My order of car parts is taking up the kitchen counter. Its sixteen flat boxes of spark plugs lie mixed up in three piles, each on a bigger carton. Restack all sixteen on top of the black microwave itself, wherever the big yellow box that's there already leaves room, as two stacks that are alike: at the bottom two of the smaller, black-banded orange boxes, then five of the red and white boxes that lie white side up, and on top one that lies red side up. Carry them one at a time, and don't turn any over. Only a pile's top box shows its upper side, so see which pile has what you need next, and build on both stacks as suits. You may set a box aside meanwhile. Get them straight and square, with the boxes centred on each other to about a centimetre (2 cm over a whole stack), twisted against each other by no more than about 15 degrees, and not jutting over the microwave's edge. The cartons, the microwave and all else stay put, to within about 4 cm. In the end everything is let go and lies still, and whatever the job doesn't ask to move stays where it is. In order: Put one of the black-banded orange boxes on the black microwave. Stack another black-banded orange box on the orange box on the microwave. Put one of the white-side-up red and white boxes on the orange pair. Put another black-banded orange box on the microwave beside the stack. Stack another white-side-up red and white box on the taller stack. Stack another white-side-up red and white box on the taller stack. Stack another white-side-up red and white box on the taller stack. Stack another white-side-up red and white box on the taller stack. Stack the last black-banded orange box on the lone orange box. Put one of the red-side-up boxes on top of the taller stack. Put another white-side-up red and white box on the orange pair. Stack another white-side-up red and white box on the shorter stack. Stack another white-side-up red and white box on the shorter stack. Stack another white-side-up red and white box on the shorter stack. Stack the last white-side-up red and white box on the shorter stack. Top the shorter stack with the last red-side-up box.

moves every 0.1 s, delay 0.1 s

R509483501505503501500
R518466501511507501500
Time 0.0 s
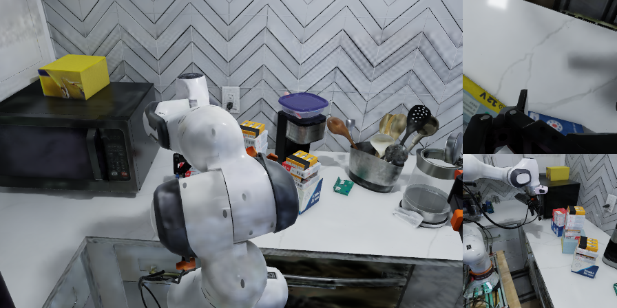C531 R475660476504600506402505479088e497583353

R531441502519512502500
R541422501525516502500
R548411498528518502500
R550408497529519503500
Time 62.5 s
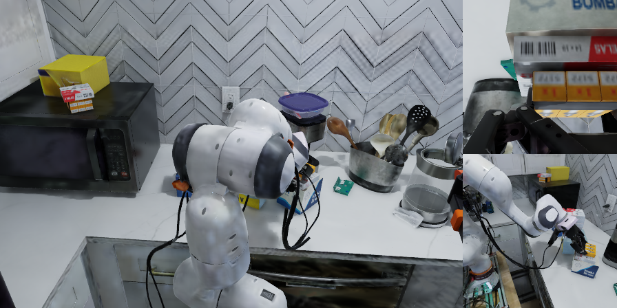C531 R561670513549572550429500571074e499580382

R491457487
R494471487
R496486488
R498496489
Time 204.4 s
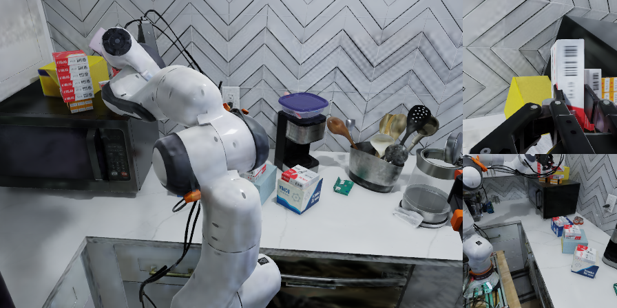C531 R410588543479544588522589461024e489582392

R454521535498500497490
R469527525498501498490
R482524516498502498490
R489517511498502499490
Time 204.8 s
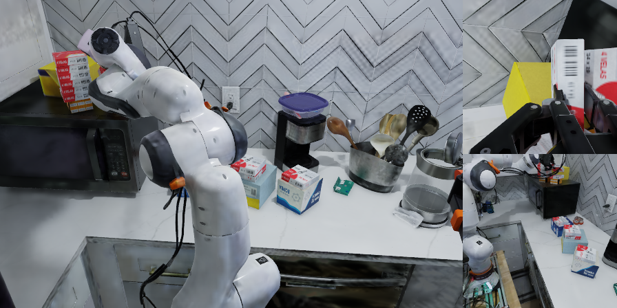C531 R399591551477544587525589461024e481586403

R491510507
R492507506
R492508506
R492510506
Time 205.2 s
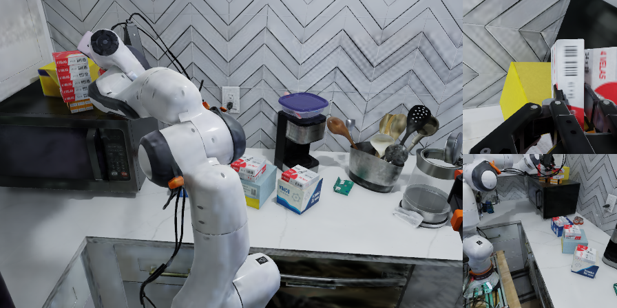C531 R398593552477545586525588461024e480587404

R492510506
R494508505
R497503504
R500500502
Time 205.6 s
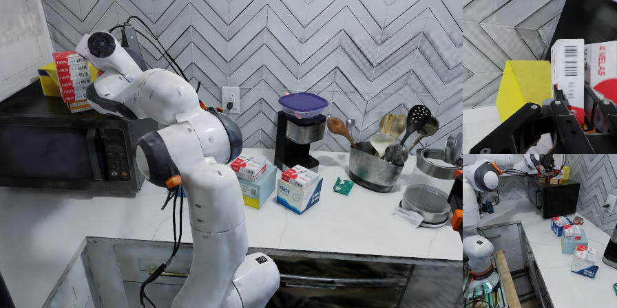C531 R396595554478546586525588459024e478588406

R503498500
R503498499
R502499499
R501500498
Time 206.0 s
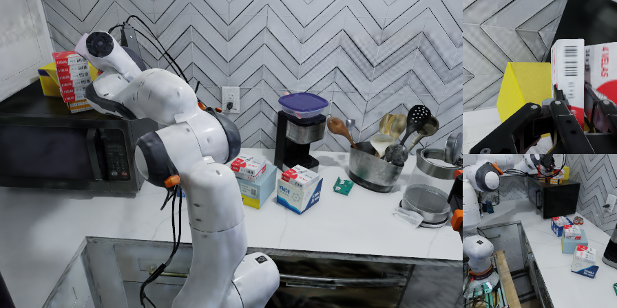C531 R396595554479546586525588459024e478588407

R501501498
R501501498
R501504498
R500507498501500500490
R500508498
R500509498
R501507496500499500540
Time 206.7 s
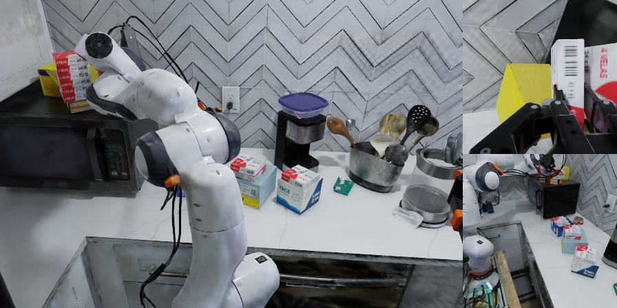C531 R396596555480546587525588459024e478588407

R503505494500499501540
R506503488500499501540
R509503483500499501537
R519504479500499501528
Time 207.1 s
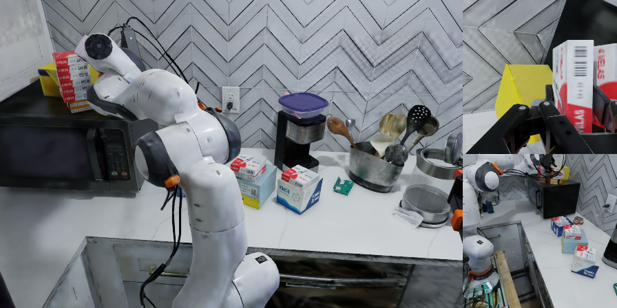C531 R397596554480546587525588459046e478588406

R529506478500498501519
R524507483500498501510
R516508488
R502510499
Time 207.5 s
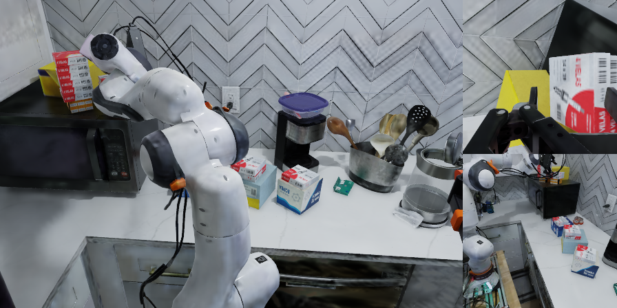C531 R402595551481545587524588459069e481586402

R492511509
R489510513
R487509517
R489506515
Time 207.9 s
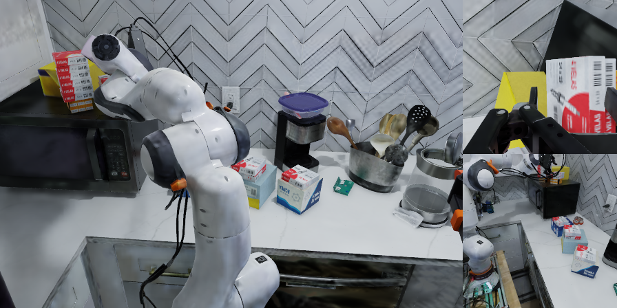C531 R403596551481546587524588459069e482585401

R491505512
R494504508
R495504506
R496505505
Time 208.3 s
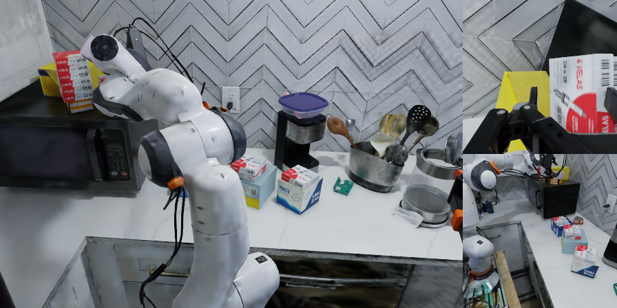C531 R401596553481545587524588459069e480587404

R497504505
R497503504
R498502502
R498501500
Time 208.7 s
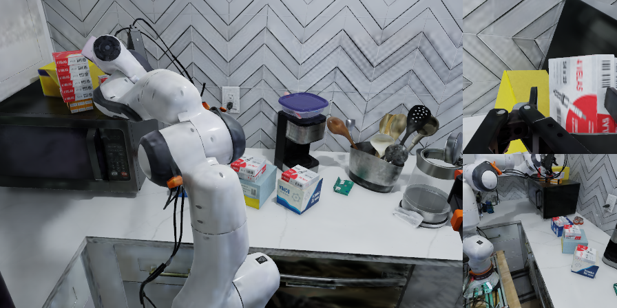C531 R401597555479545587524588460069e480587405

R498501499
R499501499
hold
hold
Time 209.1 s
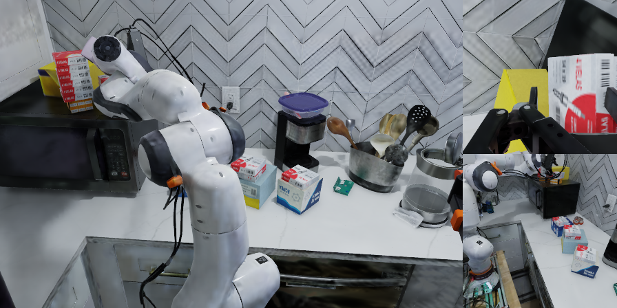C531 R400597555479545587524588460069e480587405

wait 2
R504498492
R509497486
R517489471500500500519
R526481457500500499519
R542494454498506499516
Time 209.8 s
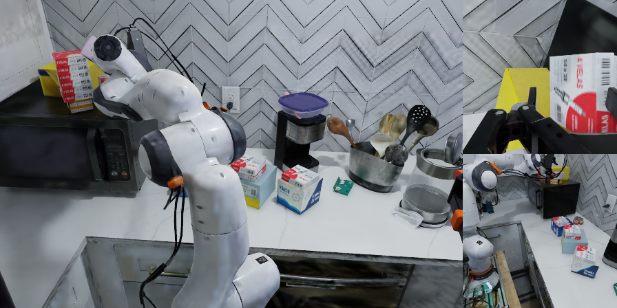C531 R401595553478545587524589460076e481586403

R555510456495511499507
R574534458492518499500
R586548459490523499500
R593554457489527500500
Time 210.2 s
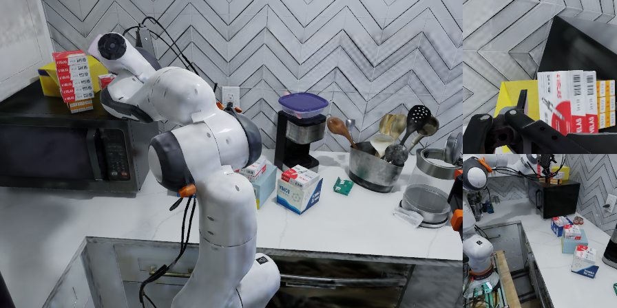C531 R414596545486547587520587456088e488582394

R596555454489528500500
R597553452490528500500
R597552452490528500500
R597552452491529500500
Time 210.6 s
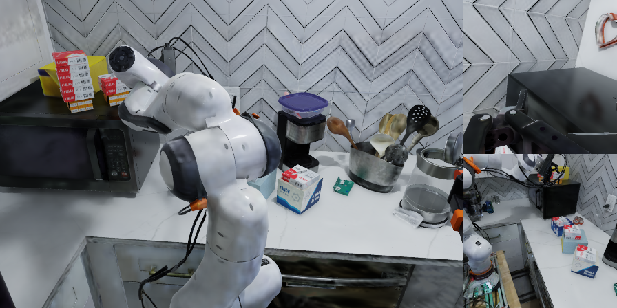C531 R436609538505556583509582444088e494580384

R596551453491529500500
R595551453491529499500
R594550454492529499500
R594549455492528499500
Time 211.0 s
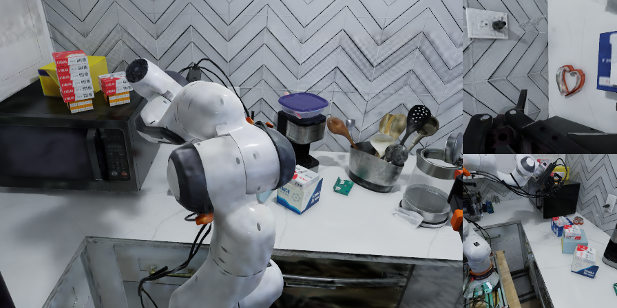C531 R465626527528566570490574434088e499580375

R593548455492528499500
R589545457493526499500
R585543458494523499500
R571536463497516499500
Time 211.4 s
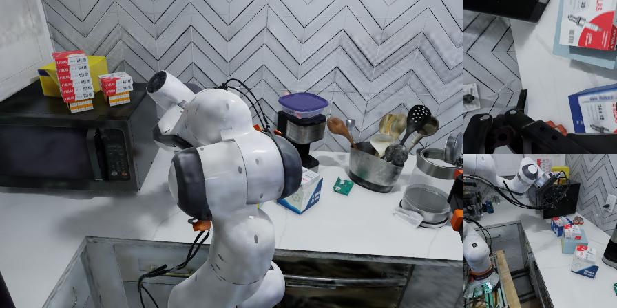C531 R488639519543571555475568432088e501580371

R559529467499510499500
R538517474501506499500
R521509481502503500500
R510503486503502500500
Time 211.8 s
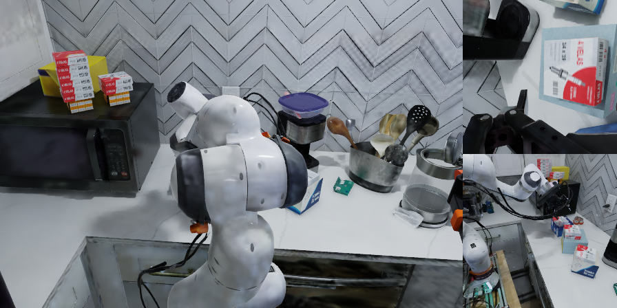C531 R506649512550574546466565432088e502580368

R507502489503501499500
R506502490503501499500
R506502490
R505502491
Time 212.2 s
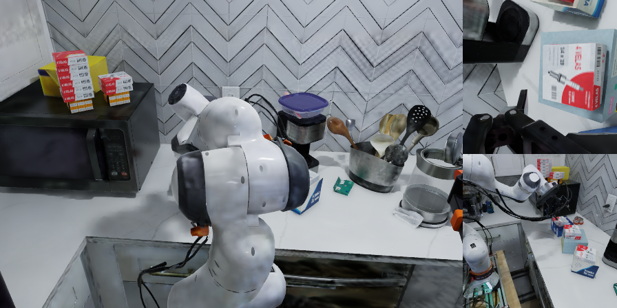C531 R507649511551573546466566433088e503581366

R504501493
R502500496
hold
R498500501
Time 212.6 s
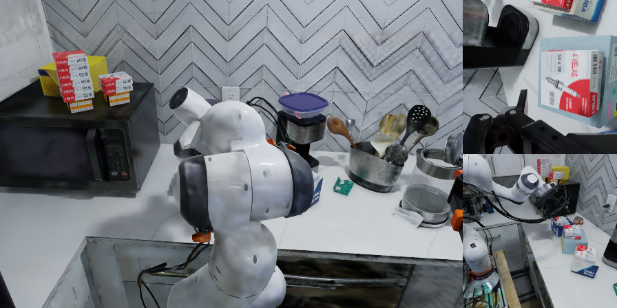C531 R509649509551572547466567434088e504581364

R497500502
R498501502
R499501502
R500500502
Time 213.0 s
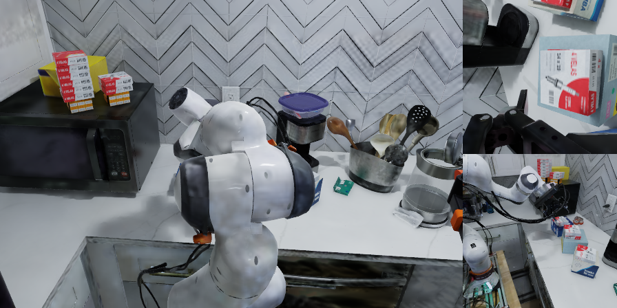C531 R508649509551572547466567434088e504581363

R500500502
R500500502
R500500502
R500500502
R500500502
R500499502
R500499502
R501498502
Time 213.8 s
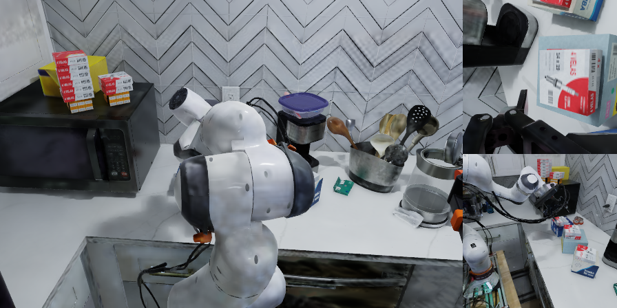C531 R508650509551572547466567434088e504581364

R501499501
hold
hold
hold
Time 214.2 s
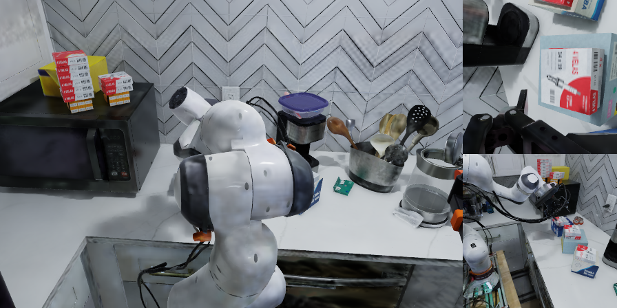C531 R508649509551572547466567434088e504581365

hold
R515505528495500502460
R529510556491500504460
R536517576487499506460
R536524587485498507460
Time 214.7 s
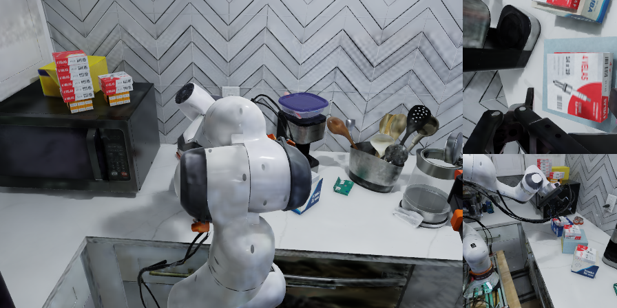C531 R513650515550575544464564432071e503581371

R529530582487498506460
R523532575489497505467
R516536558493497503476
R512538545497497502485
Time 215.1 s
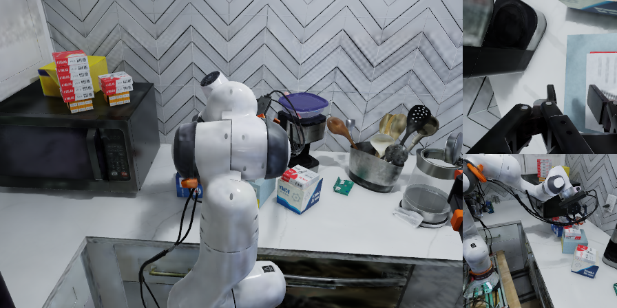C531 R523657533546582534460553425038e499582393

R507532526499498501495
R503525512
R498513497500498502500
R494503487501499503500
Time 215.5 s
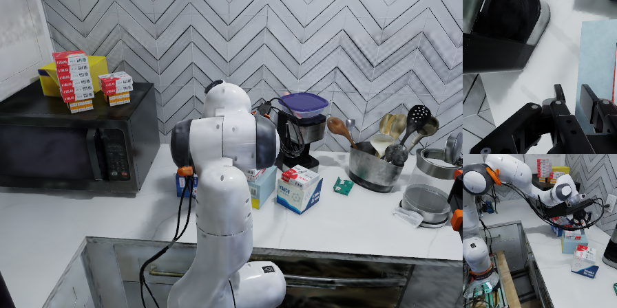C531 R525669543546583531461550422024e495586406

R490499477502499503500
R485498468502499503500
R482496464502499503500
R482496463502499503500
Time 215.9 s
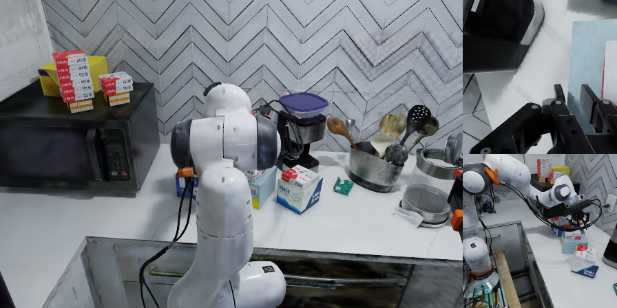C531 R523670539546583531461550422024e496585404

R486497469501499502500
R490497475
R493483480505499500506
R495468483509500497506
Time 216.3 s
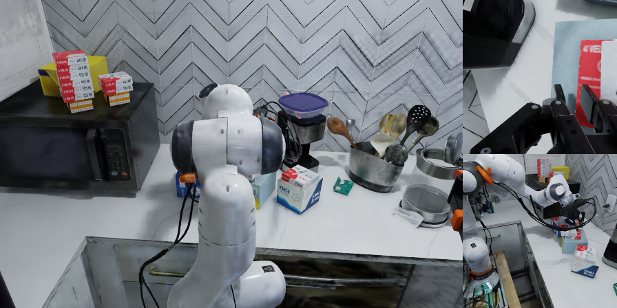C531 R520668534545583532462551423024e497583397

R484462463517500493519
R473463442523499491514
R464476422527499490524
R461486411528498490515
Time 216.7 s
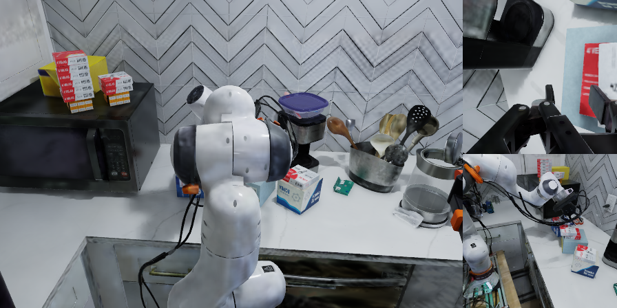C531 R516658529553572545467566433042e499581386

R469505417528498490514
R479520427527498489507
R491533445524500489500
R498541461522501489500
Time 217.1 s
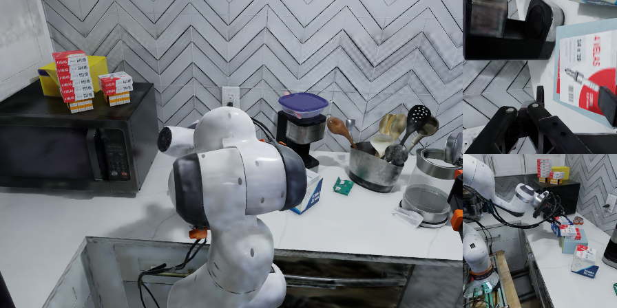C531 R505658510559549564478586455057e501581366

R506540480518501491500
R511537495515501493500
R515526509511501495500
R517516518508501496500
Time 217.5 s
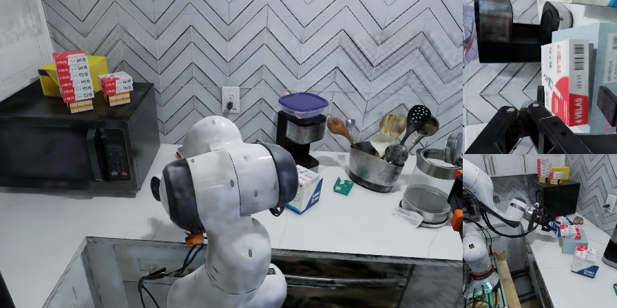C531 R505668505563529572487595473057e498580366

R515509519504501497492
R513503518502501498492
R509502512500501499460
R507502506500500499460
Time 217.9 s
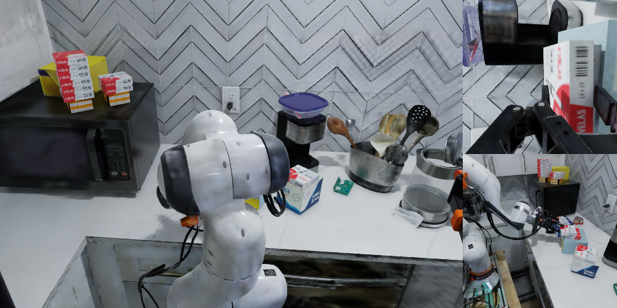C531 R508670510564523573489597479048e496580374

R505501501499500500460
R505499498499500500463
R505494496499500500472
R504491495499500500474
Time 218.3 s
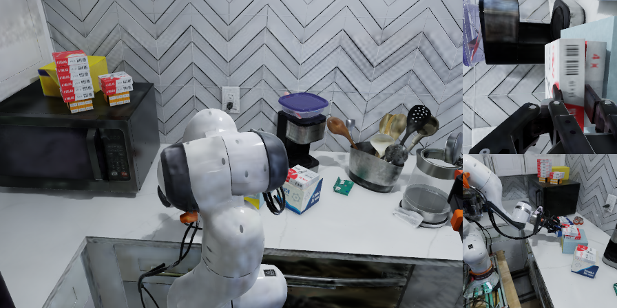C531 R508669512564523574489597479026e496580375

R504481493499500500474
R503471491498500500474
R502461489
R501453487
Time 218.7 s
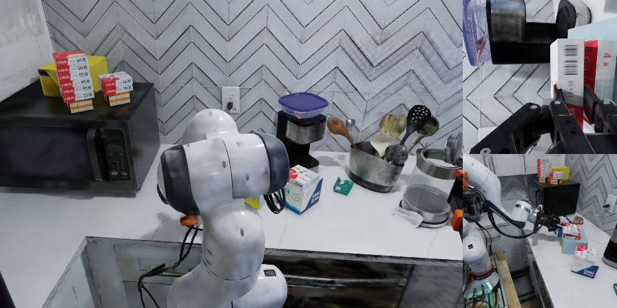C531 R508665512564522574489597480024e496580373

R502463488
R503477488
R503491490
R504500491496500500490
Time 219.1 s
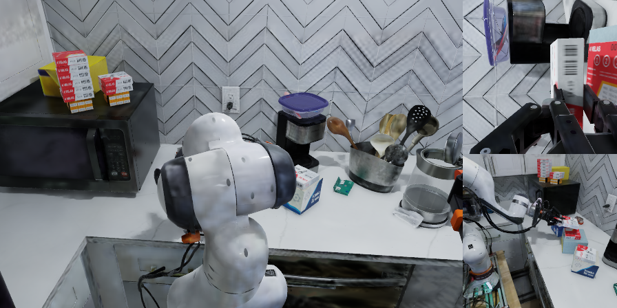C531 R507654511564521574489598481024e497580365

R505503491496500500490
R504503491496500500490
R504501492
R503498493
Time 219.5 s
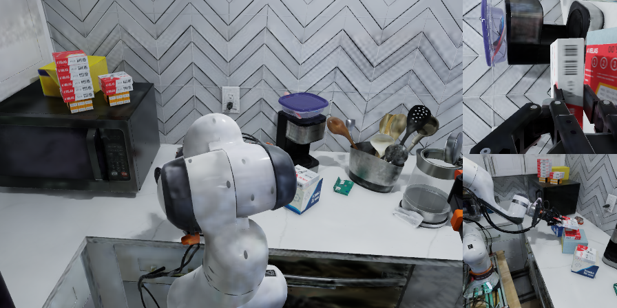C531 R508655510564523573489597479024e497581364

R501497495
R500498497
hold
hold
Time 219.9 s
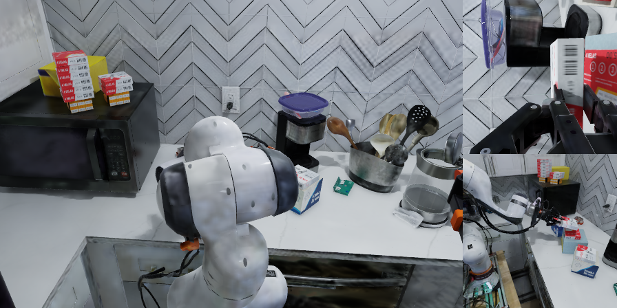C531 R509655509564524573489597478024e497581362

R499501502
R500501502
R500501502
R500501502
R483492500499496500490
R466483498498492500490
